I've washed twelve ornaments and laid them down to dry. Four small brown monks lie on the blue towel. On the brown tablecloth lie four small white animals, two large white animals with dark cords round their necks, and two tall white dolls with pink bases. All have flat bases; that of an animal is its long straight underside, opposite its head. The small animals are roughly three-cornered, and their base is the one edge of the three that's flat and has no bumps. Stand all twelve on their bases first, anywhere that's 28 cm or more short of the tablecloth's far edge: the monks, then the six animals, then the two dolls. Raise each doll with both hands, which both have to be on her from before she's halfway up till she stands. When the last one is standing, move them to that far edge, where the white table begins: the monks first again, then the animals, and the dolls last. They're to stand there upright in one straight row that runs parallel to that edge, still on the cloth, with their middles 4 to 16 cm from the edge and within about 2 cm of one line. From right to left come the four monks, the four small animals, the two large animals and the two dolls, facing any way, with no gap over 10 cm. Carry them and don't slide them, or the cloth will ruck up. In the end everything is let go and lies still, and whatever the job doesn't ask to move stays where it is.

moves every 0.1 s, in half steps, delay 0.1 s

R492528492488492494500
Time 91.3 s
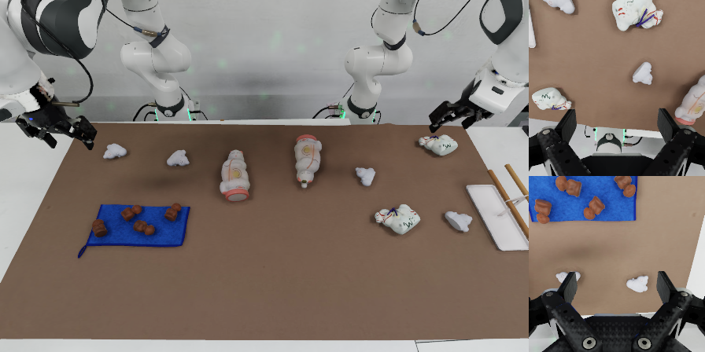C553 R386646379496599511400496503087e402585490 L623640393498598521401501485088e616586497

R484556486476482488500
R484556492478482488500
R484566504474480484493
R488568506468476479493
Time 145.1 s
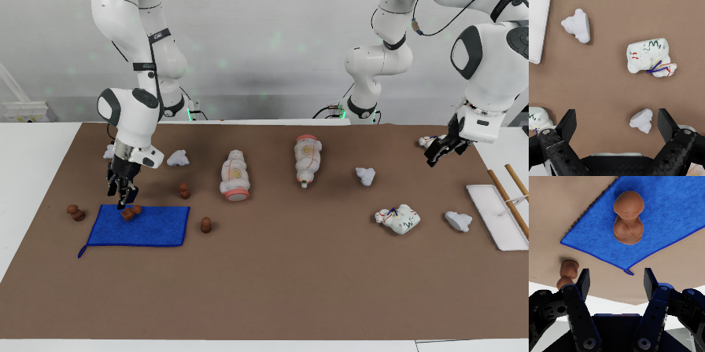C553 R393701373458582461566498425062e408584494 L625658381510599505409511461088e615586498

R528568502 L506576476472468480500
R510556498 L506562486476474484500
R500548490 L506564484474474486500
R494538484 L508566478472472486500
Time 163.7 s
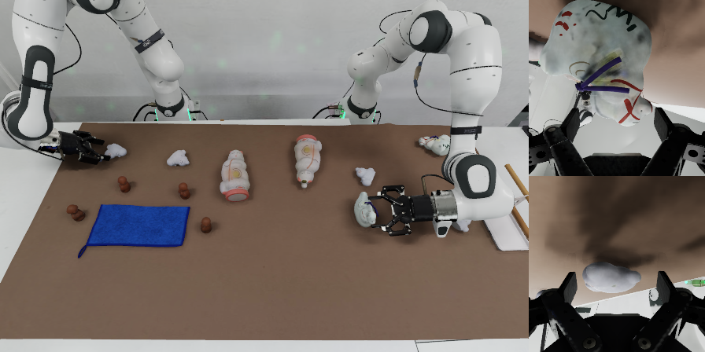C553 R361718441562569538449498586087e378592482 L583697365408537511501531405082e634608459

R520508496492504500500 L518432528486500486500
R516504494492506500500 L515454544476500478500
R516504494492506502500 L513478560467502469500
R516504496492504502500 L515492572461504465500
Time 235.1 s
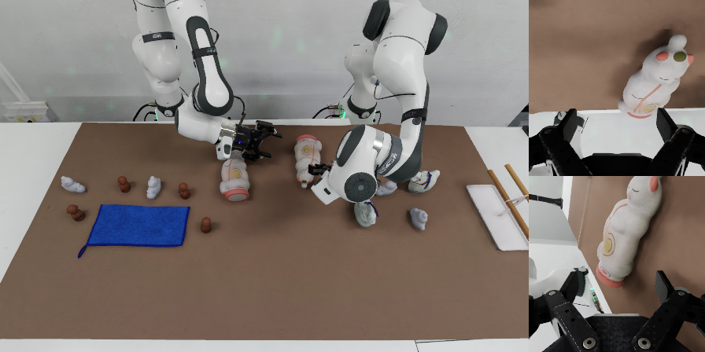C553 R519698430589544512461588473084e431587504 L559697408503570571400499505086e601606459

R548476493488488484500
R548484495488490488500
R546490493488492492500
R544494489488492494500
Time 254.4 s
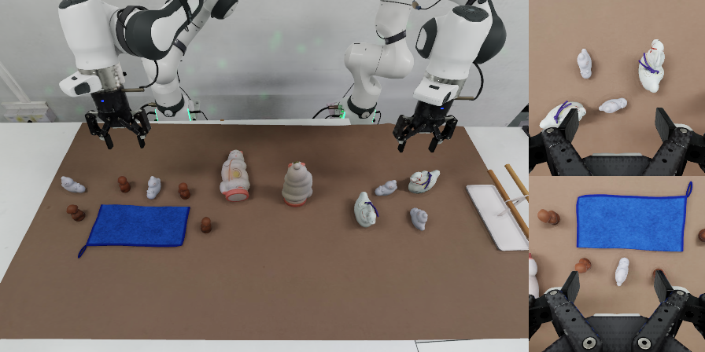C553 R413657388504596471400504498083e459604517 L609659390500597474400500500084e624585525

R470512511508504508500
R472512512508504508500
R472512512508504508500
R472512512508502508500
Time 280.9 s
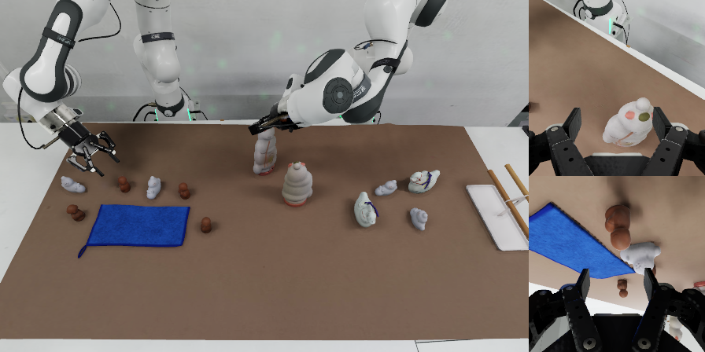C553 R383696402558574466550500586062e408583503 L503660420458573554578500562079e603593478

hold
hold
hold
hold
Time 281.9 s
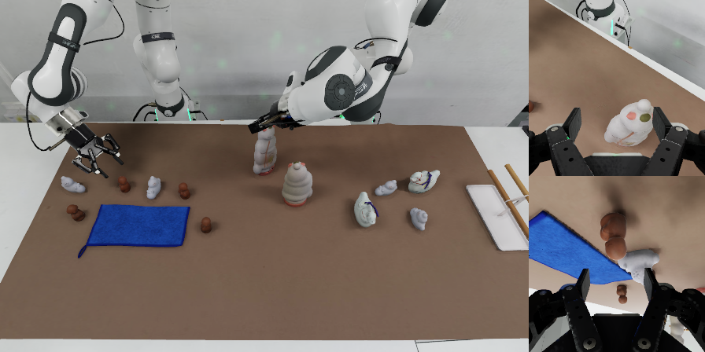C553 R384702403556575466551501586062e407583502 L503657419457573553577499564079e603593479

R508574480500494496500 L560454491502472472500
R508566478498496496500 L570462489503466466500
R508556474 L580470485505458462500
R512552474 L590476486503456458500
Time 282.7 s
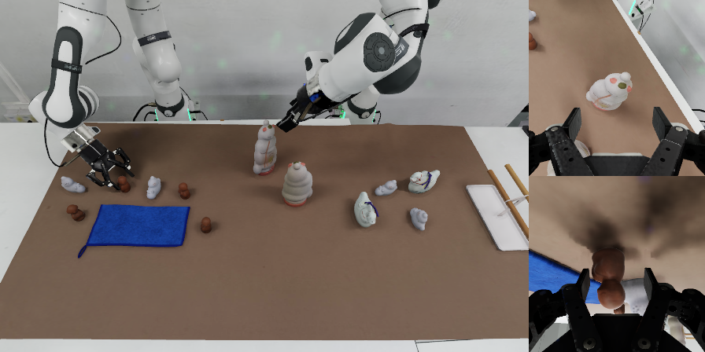C553 R388716401557575467550500586062e399584494 L521647413460582540546480586079e605588490

R498516482 L598492490501448460500
R498514480 L600496490501448462500
R498514480498498498460 L600498490499448464500
R498514480498498498460 L598500490499448466500
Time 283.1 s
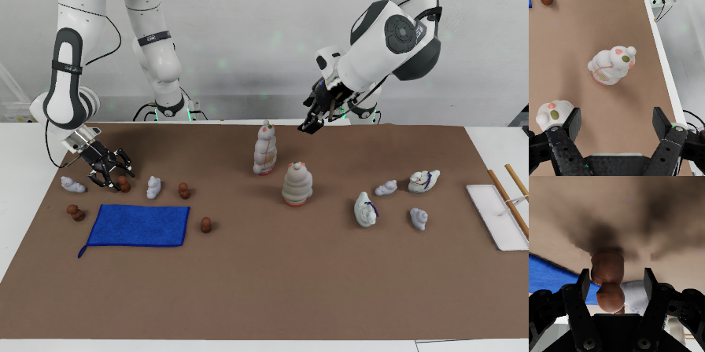C553 R388717401557575467550500586062e398584494 L532645409465588532520474594079e606586496

R500512482500498496460 L598500488497446466500
R500510486500498496460 L596500486495444468500
R500510492500498498461 L596500486495444468500
R500510498500498498461 L596500486495444470500
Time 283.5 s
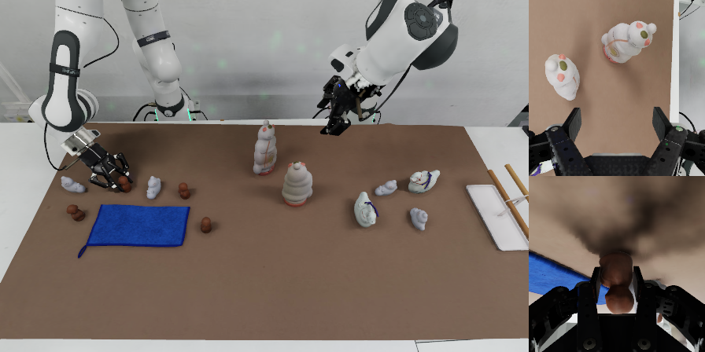C553 R388717399558574467550500587039e396585492 L545645406469592524493472596079e607585502

R500484500502504500461 L596500486492444472500
R500460502502510500490 L596500486492442472500
R500436484502522500490 L592498488492444474500
R503412468502532500490 L588498489492448476500
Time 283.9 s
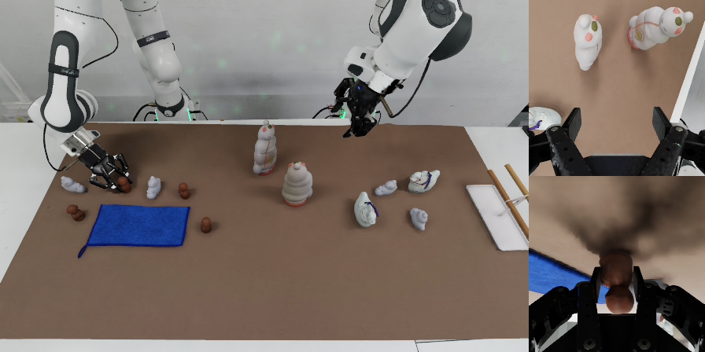C553 R388717398558574466552500586039e396585492 L557646403474595515465476591079e607585508

R505410468500532502490 L572496493492456480500
R509422454502532504490 L568498495492460482500
R509438440502532504490 L566498495492460482500
R509452428502534504490 L568498495492460482500
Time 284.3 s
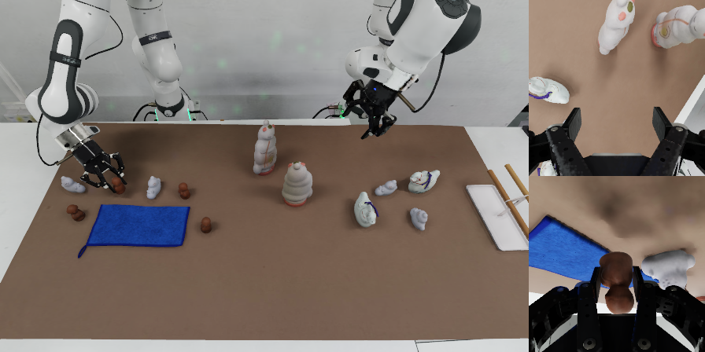C553 R388707390553573457564499577039e402584496 L566646400478597508446481582079e606584512

R509466418502534502490 L570496493492458484500
R507476412502534500490 L572496493492458484500
R506486408502534498490 L572496493492458484500
R506496402502534498490 L570498495492458486500
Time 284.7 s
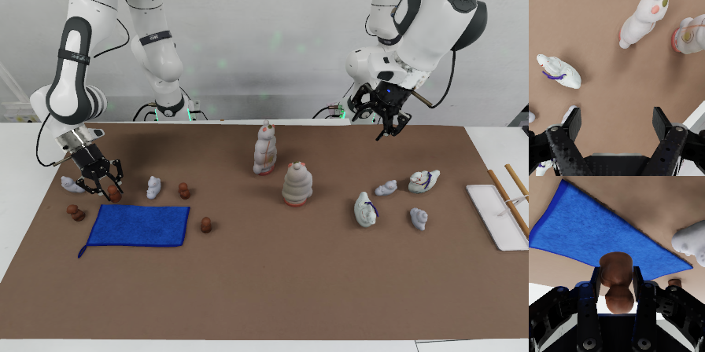C553 R390703378543575449576501565039e403584495 L574646398481598502431486571079e605585515

R504502396500534496490 L570500495490458486500
R504504394500532496490 L570500495490458486500
R504504392500532496490 L570502497490458486500
R502504390500534496490 L568504497490458488500
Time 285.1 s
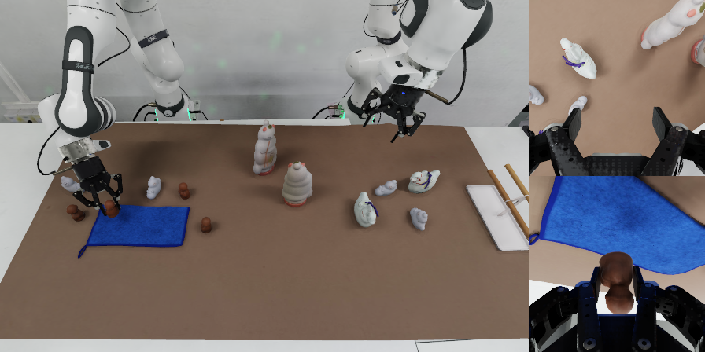C553 R391704365533575443585501552039e399586487 L582647395484599495419490558079e605585518

R504502390498534496490 L568504497490458488500
R504500388498534496490 L568508497490458488500
R504498388498534496490 L570512497490458488500
R502496386498532498490e489542424 L568514497490458490500
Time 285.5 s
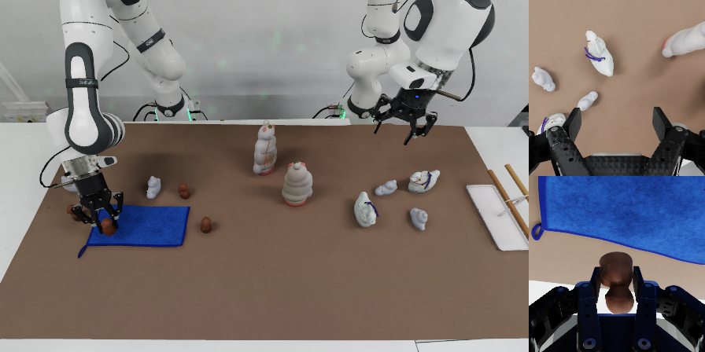C553 R392706351524576439593500536039e393591477 L590649393488599489409494542079e603585521

R500496386496532498490e503546422 L568518497490458490500
R498496384496532500490 L568520499488458490500
R496496384496530502490 L566522499488458492500
R496498384496532502490 L566524501488458492500
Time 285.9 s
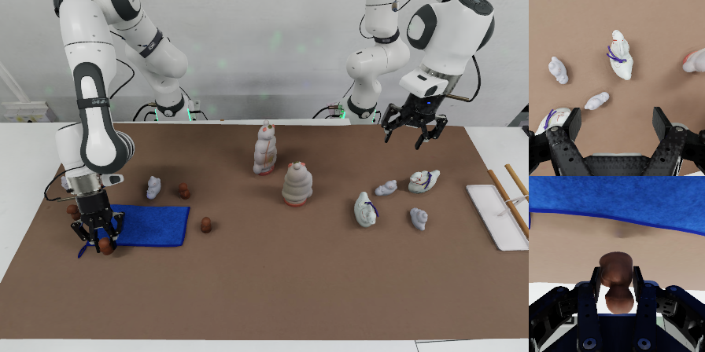C553 R393709336514576436598499520039e394597465 L598654390492598482403496525079e602586523

R496500384496532502490 L566524501488458492500
R498500390496530502490 L564522501490460492500
R497490414494522502490 L548512505492470492500
R497490424494512502490 L530500507494480492500
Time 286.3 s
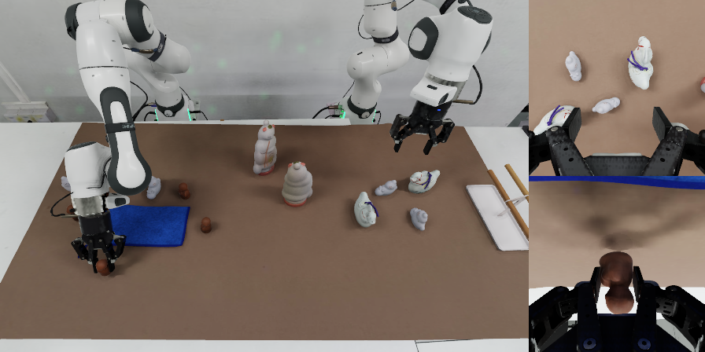C553 R394713323504576436600499504039e402605455 L606659389495597476400497507079e601586524

R491490432494506502490 L516492508496488492500
R485488436494502502490 L510486510498492492500
R485486444 L510486510498492492500
R491490458 L510486510498492492500
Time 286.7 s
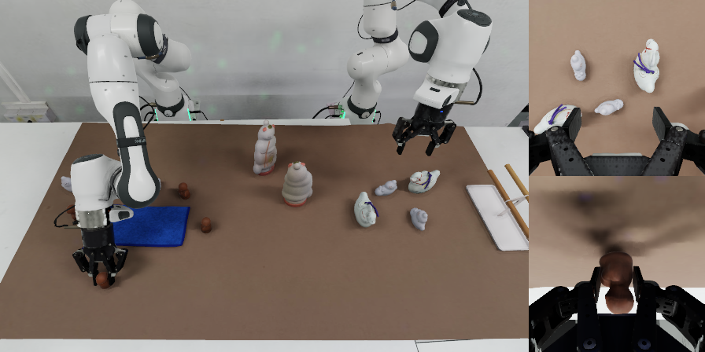C553 R395716316500576434600500501039e407611450 L608660389497597475400497503079e600586525

R495492468 L506490508500494494500
R496490476 L502494508
R496496482 L500498506
R496502486
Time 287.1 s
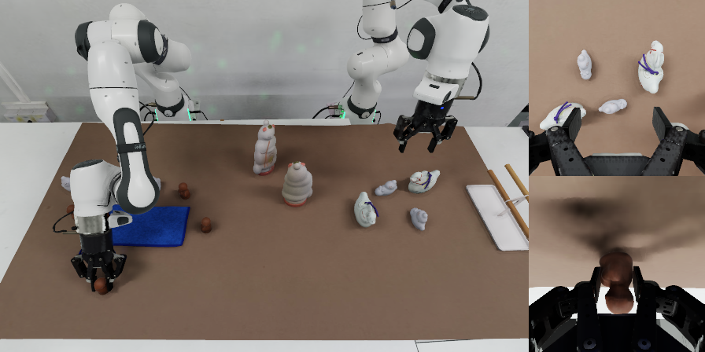C553 R394717313500575434600501501039e407613447 L609658389500596474400500500079e600586526

R496504488
R496508488
R494512488
R494512490
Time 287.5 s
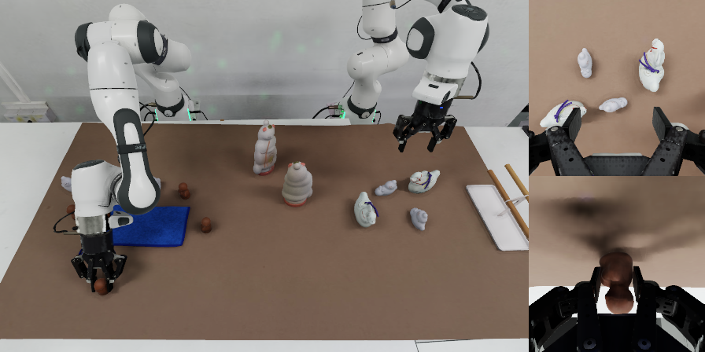C553 R394717313499574433600501500039e407614447 L609659390501597474400500499079e599587527

R494512490
R494512490
R494512490
R494512490
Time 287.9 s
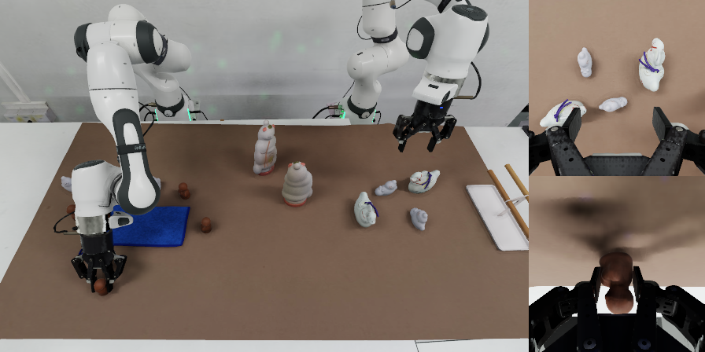C553 R394717312499574433600501500039e407614447 L609658390500597475400500499079e600587527

R494512492
R494512492
R494512492
R494512492
R494512492
R494512492
R494512492
R494512492
R494512492
R494512492
R494512492
R494512492
R494512492
R494512492
R494512492
R494512492
R494512492
R494512492
R494512492
R494508492502498498519
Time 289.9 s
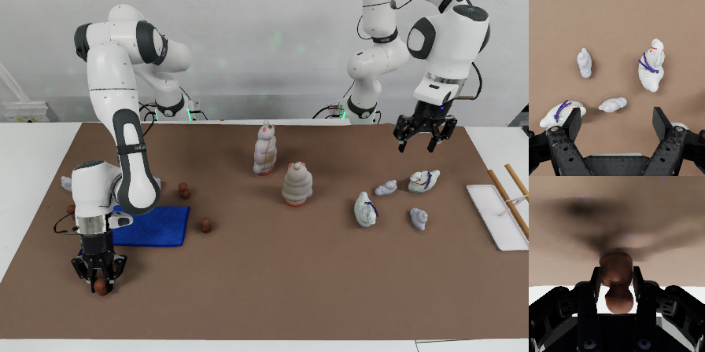C553 R394717312499574433600501500039e407614447 L609658390500597475400500499079e600586526

R494506492502498498519
R494504492502498498519
R494498492502498498514
R494470498
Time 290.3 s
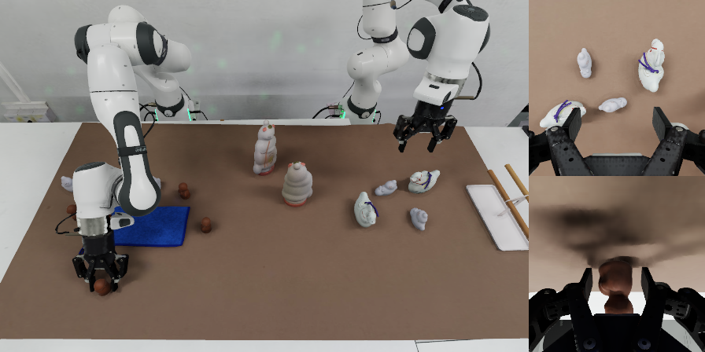C553 R394720313500575434600500500057e407615446 L609658390500597475400500499079e600586526

R494446506
R494422526
R495398544
R495372572
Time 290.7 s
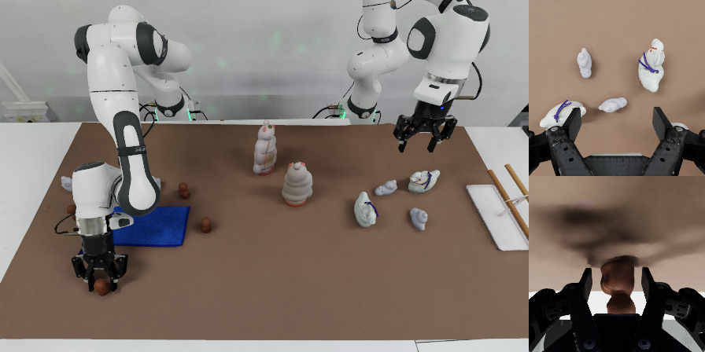C553 R394718313499575433600501500058e407613448 L609658390500597475400500499079e600586526

R494356596
R497384588
R482392602
R466400609
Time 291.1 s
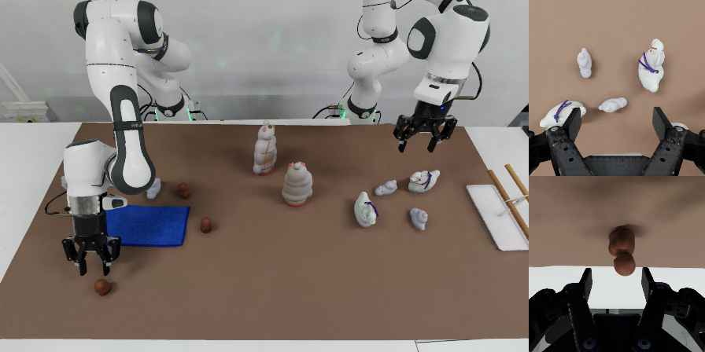C553 R392703320499574432600502500058e408603457 L609658390500597475400500499079e600586526

R450416613
R446430613
R446442611
R444454609
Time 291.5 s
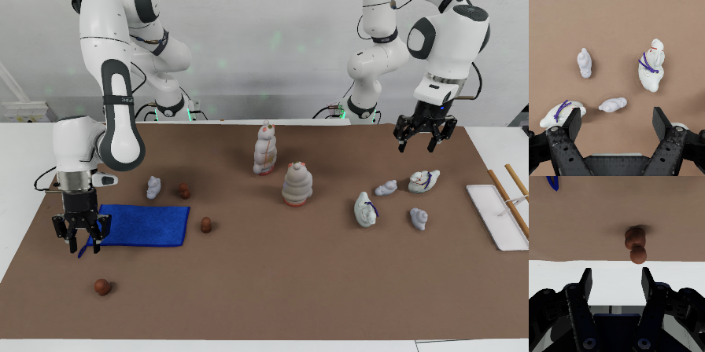C553 R385695332498574433600502499058e405594469 L609658390500597475400500499079e600586526

R446460605
R450462601
R452464599
R454466599498496496500
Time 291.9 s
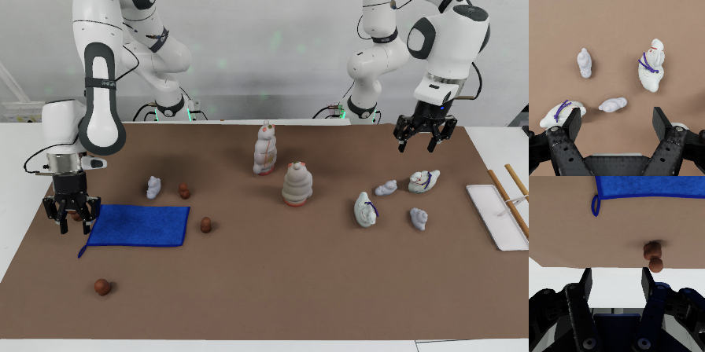C553 R375694345498575434600502499058e403590477 L609658390500597475400500499079e600586526

R454468597498496496500
R454472597496496496505
R454478597496496494505
R456480591496496494505
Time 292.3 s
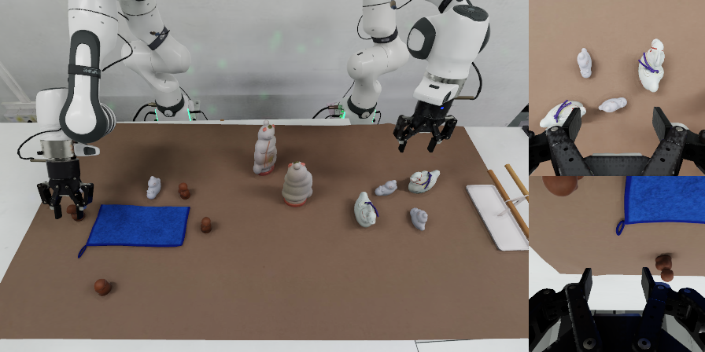C553 R366694357498576435600502499060e401587484 L609658390500597475400500499079e600586526

R471476572496496494500
R479480560494496496500
R485484552494498496500
R487486546494496496500
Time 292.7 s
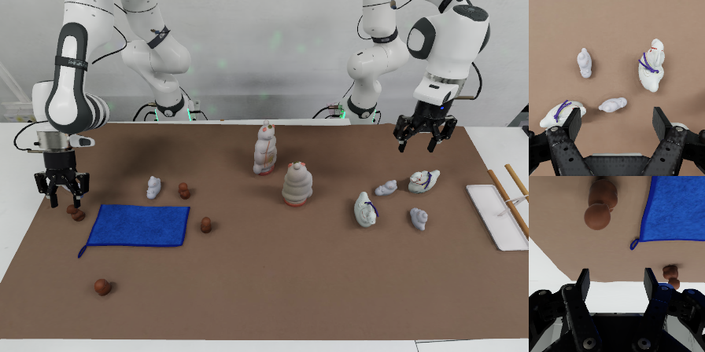C553 R360696366498576435600502499063e400585489 L609658390500597475400500499079e600586526

R487486542494496496500
R489482536494496494500
R491478532494498494500
R495474530492498494500
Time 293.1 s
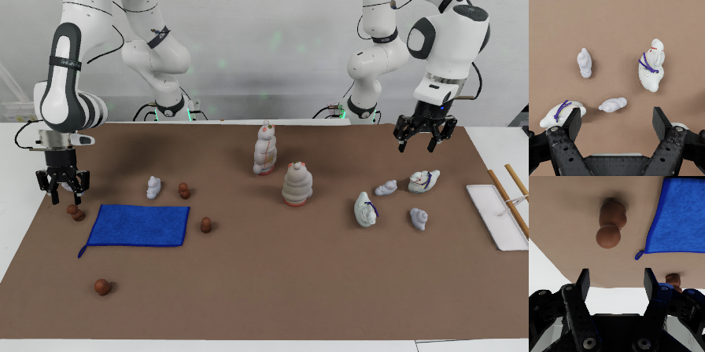C553 R357699370498577436600502499063e399585490 L609658390500597475400500499079e600586526

R498474528492498496500
R498474528492496496500
R496472526492496496500
R498470522492496496500
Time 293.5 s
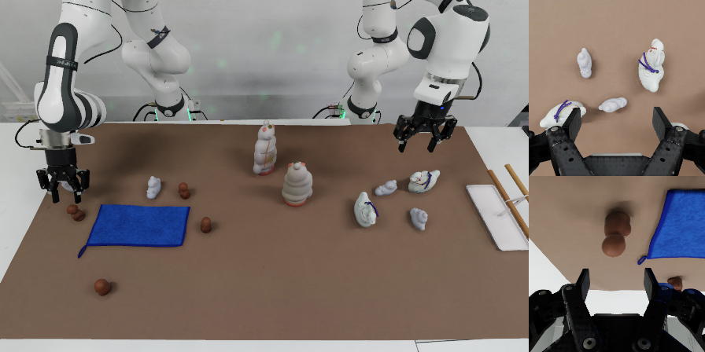C553 R355701372498577436600502499063e399585490 L609658390500597475400500499079e600586526

R502468518492498496500
R506466516492498494500
R506464514492498494500
R506464514492498494500
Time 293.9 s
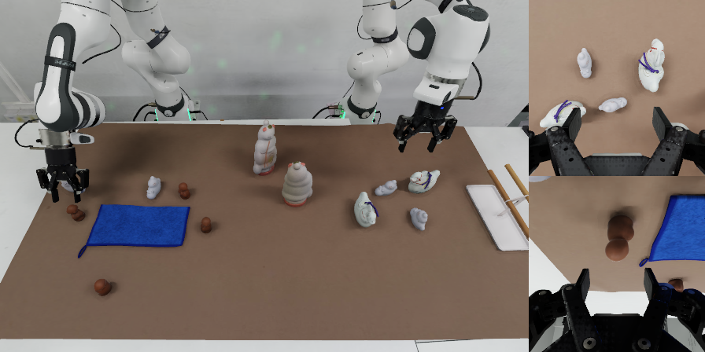C553 R355701373498577436600502499063e399585490 L609658390500597475400500499079e600586526

R506464514492498496500
R504466512492498496500
R504470508494498498500
R504480504
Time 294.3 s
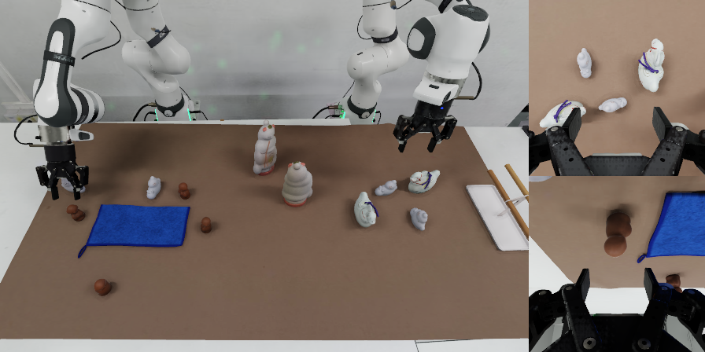C553 R355699374500575434600500500063e399584493 L609658390500597475400500500079e600586526

R502492502
hold
R498508496
R498508494
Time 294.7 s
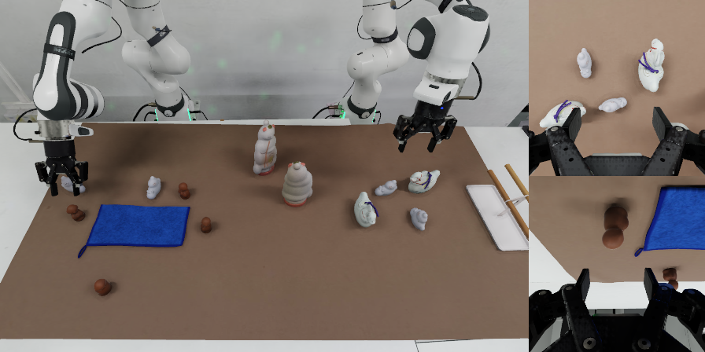C553 R356696375501574433600499500063e400584496 L609658390500597475400500500079e600586526

R498506494
R498506494
R498506494
R498506494
R498506494
R498506494
R498506494
R496502494
R496500494
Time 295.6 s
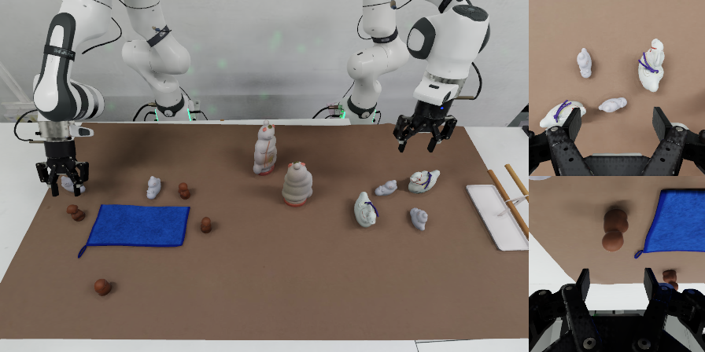C553 R356697376501575433600499500063e400584496 L609658390500597475400500500079e600586526

R498498494
R498498496
hold
hold
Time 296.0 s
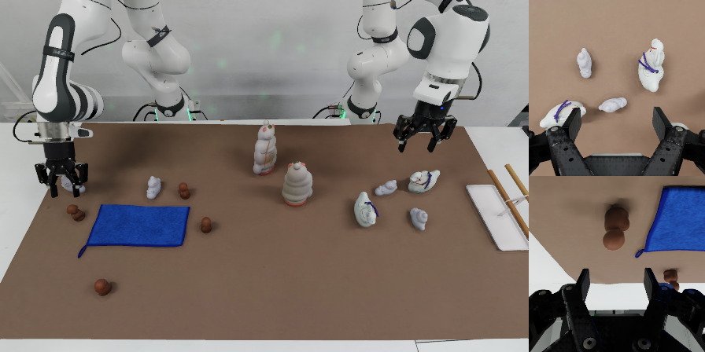C553 R355697375501574433600500500063e399584495 L609658390500597475400500500079e600586526

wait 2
R502528500
R504556496
R506582492
R506594484
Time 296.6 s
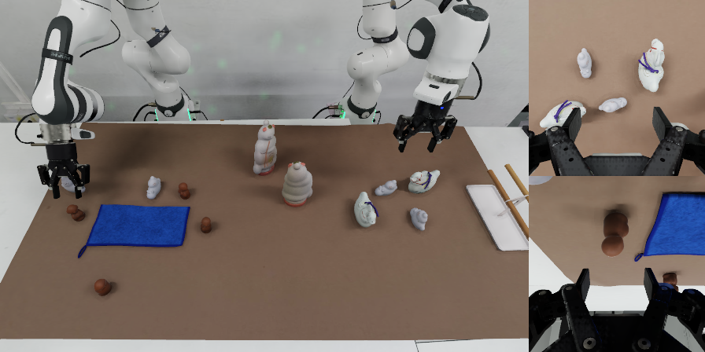C553 R356701375501574433600500501063e399585492 L609658390500597475400500500079e600586526

R504588478
R502574474
R500554472
R500538472
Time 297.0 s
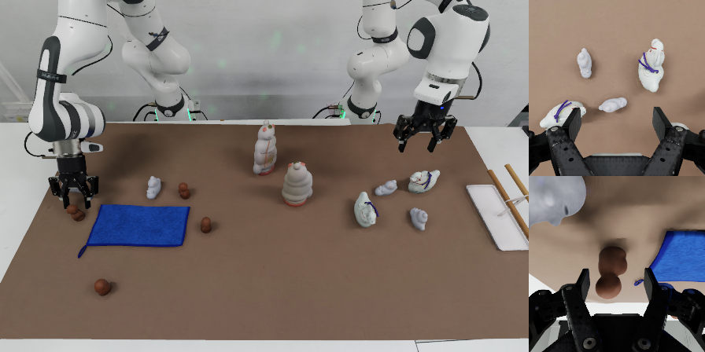C553 R357714374500576435600501501063e397588482 L609658390500597475400500500079e600586526

R500522474
R500514478
R502506484
R502500490
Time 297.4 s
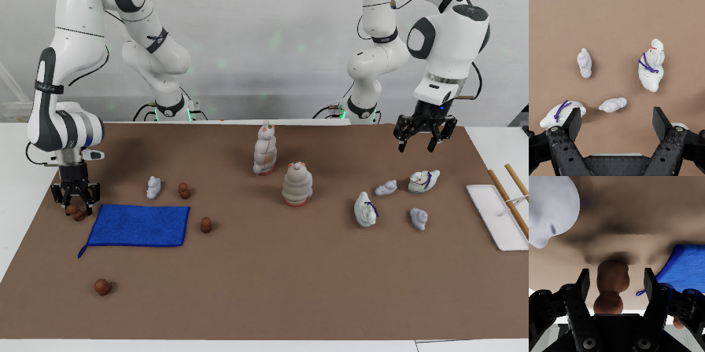C553 R357719371500576435600501501063e396590477 L609658390500597475400500500079e600586526

R502496492
R504494494
R504494494496502498460
R504496494496502498460
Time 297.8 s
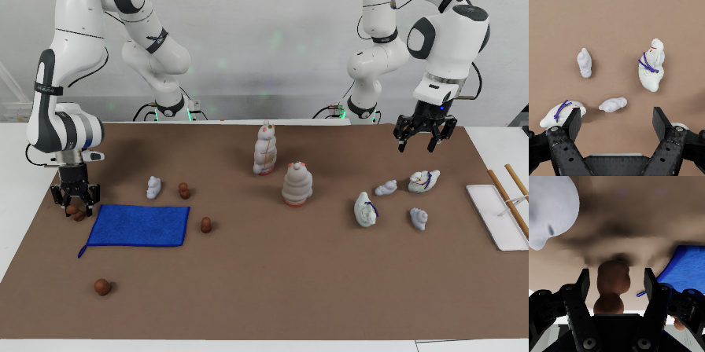C553 R356719371500576435600501501062e396591476 L609658390500597475400500500079e600586526

R502496496496502498460
R502498496498500498460
R500498498498500500462
R498498500500500500462
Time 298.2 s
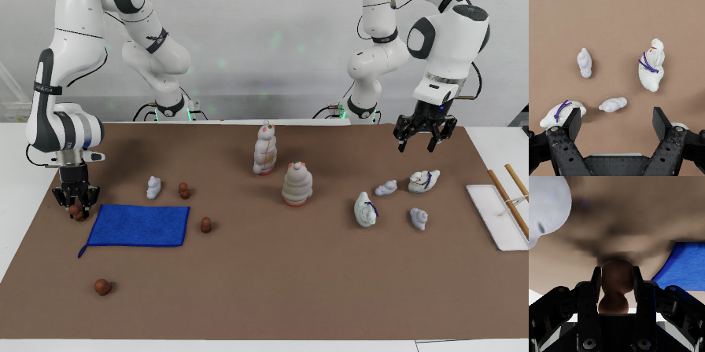C553 R357719370500575434600500500038e396591476 L609658390500597475400500500079e600586526

R498474500500500500462
R498448500
R510416490
R522388482
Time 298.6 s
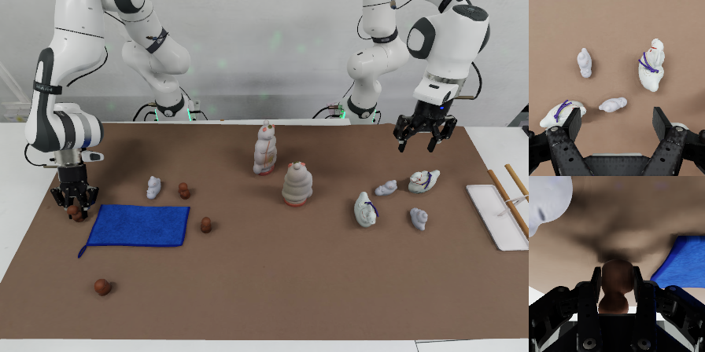C553 R357717369501575434600500501038e396590477 L609658390500597475400500500079e600586526

R545394469
R561412461
R567436457
R567460451
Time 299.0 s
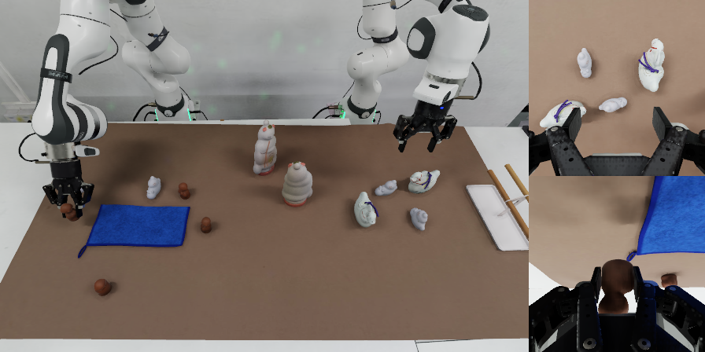C553 R363704362502574433600499501038e399588481 L609658390500597475400500500079e600586526

R563474445
R561484439
R557494433
R557502427
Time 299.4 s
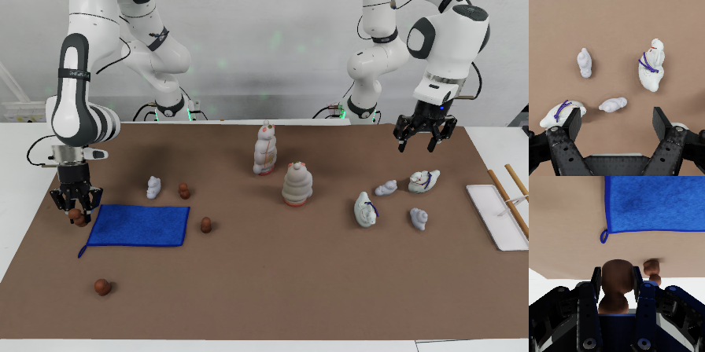C553 R374699354503574433600498502038e402588480 L609658390500597475400500500079e600586526

R557504423
R557504421
R557502421
R559500421
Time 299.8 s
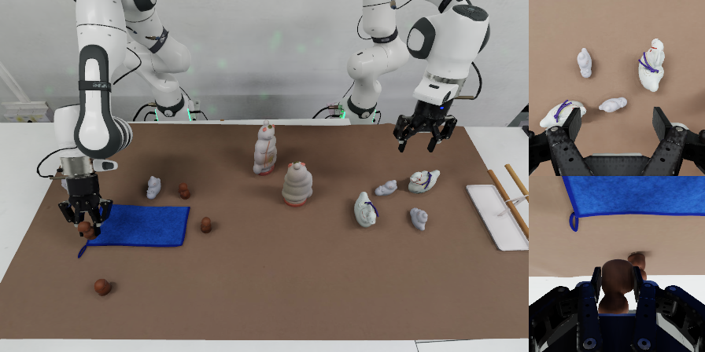C553 R384700344503575434600498502038e404591474 L609658390500597475400500500079e600586526

R557498421
R557496419
R555494419498504504490
R557498419498504504490
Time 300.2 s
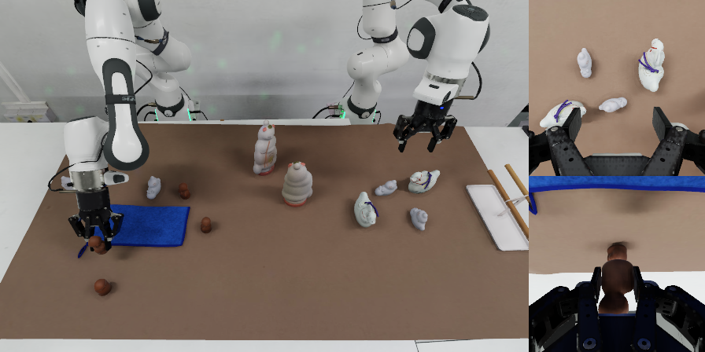C553 R394700334503575434600498502038e408595467 L609658390500597475400500500079e600586526

R559504419
R561508419
R557524421
R551540425
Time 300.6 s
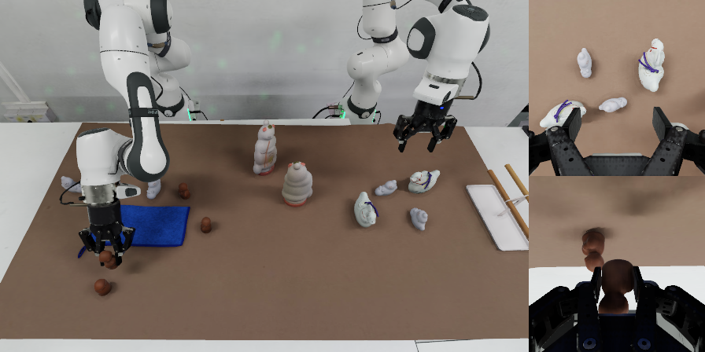C553 R404701324502575434600499501038e415601461 L609658390500597475400500500079e600586526

R545548429
R527536446
R519534454
R513530462
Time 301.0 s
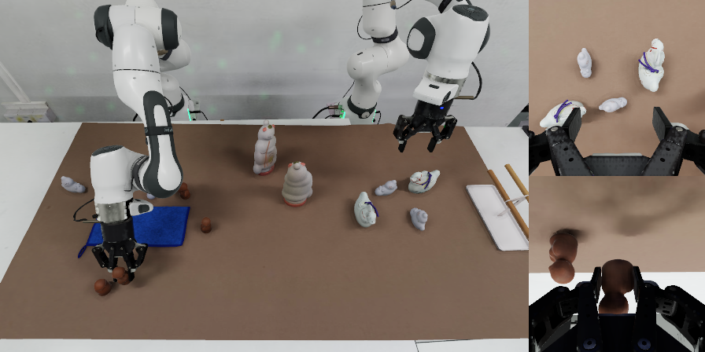C553 R412709316502576435600499501038e420608454 L609658390500597475400500500079e600586526

R513526468
R512522472
R510520478
R506516482
